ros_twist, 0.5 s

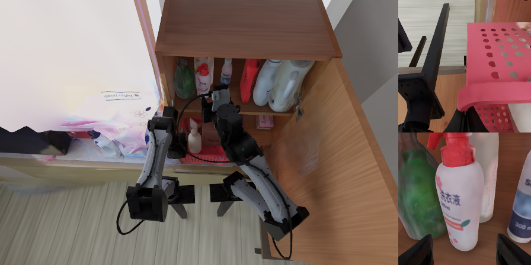R 260 -42 365, 96 23 -17, 23 -97 -5, 53. L 139 67 145, -2 -31 -95, 99 -10 1, 3. Camera -196 11 972, 46 -1 -89, -5 -100 -1

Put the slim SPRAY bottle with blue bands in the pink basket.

right_twist: {linear: {x: 0.078, y: -0.067, z: 0.086}, angular: {x: -0.08, y: 0.07, z: -0.55}}
right_gripper: {position: 0.054}
left_twist: {linear: {x: 0.000, y: 0.000, z: 0.000}, angular: {x: 0.00, y: 0.00, z: 0.00}}
left_gripper: {position: 0.000}
